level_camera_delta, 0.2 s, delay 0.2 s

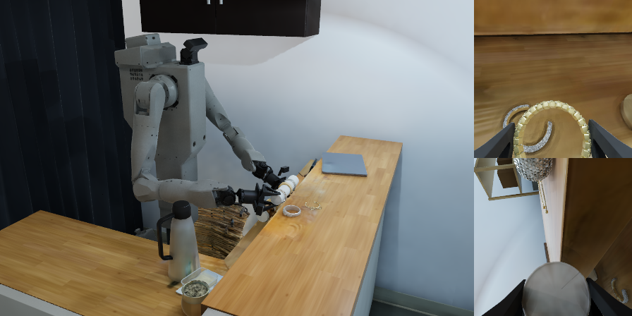R 164 750 1562, 98 14 14, -16 98 9, 49. L 264 863 1850, 69 35 -63, -64 -11 -76, 61. Base. Head 0 40. Camera 960, 0 34 94, 100 0 0

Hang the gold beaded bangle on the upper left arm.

R500500500500500500495 L496449493464498536495 B500500500
